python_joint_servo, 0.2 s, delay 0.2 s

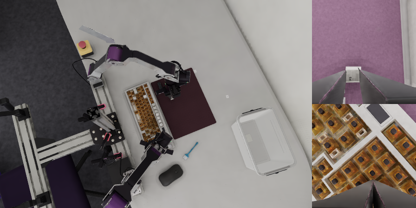R joints 31 78 27 -23 -5 -18, 188 -161 34, 17 21 -96, 77 -64 0, 0. L joints -28 123 84 -42 18 62, 353 47 44, -1 -33 -94, -100 0 1, 14. Camera 149 -227 1201, 9 22 -97, 93 -36 0
right.servo_j([0.542, 1.366, 0.476, -0.406, -0.088, -0.315])
right.gripper.move(0.000)
left.servo_j([-0.482, 2.152, 1.461, -0.737, 0.312, 1.075])
left.gripper.move(0.014)

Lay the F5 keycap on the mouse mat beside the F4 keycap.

left.servo_j([-0.469, 2.252, 1.539, -0.718, 0.319, 1.088])
left.gripper.move(0.000)
